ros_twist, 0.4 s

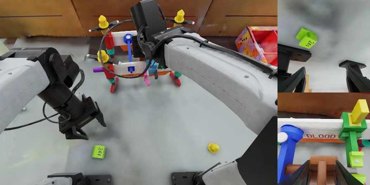R 459 -29 167, 72 6 -70, 9 -100 0, 37. L 164 141 124, -35 -33 -88, 56 -82 8, 61. Camera 80 6 553, 43 -1 -90, -3 -100 0

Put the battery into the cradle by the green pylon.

right_twist: {linear: {x: -0.072, y: -0.007, z: 0.072}, angular: {x: -0.01, y: 0.00, z: 0.02}}
right_gripper: {position: 0.040}
left_twist: {linear: {x: -0.021, y: -0.017, z: -0.024}, angular: {x: 0.04, y: -0.04, z: -0.51}}
left_gripper: {position: 0.062}
